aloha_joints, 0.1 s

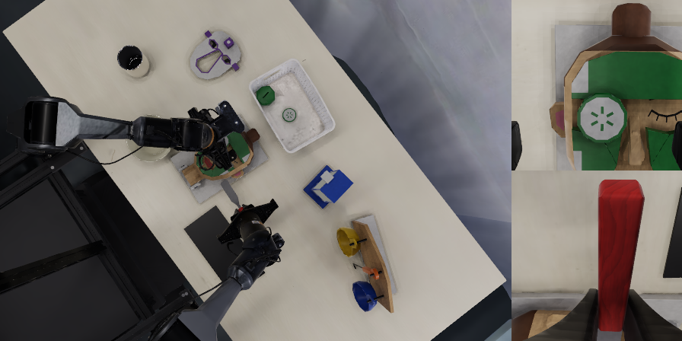R joints 12 102 -55 31 48 83, 289 -158 80, 1 37 -93, -100 6 2, 14. L joints -36 116 -92 6 60 -39, 354 25 122, 23 -1 -97, -6 -100 -1, 89. Camera 348 -131 1175, 3 3 -100, 80 -60 0
[-0.625, 2.028, -1.605, 0.101, 1.055, -0.675, 0.89, 0.213, 1.788, -0.953, 0.548, 0.845, 1.444, 0.14]

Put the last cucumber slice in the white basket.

[-0.630, 2.020, -1.598, 0.095, 1.066, -0.681, 0.90, 0.213, 1.788, -0.953, 0.548, 0.845, 1.444, 0.00]
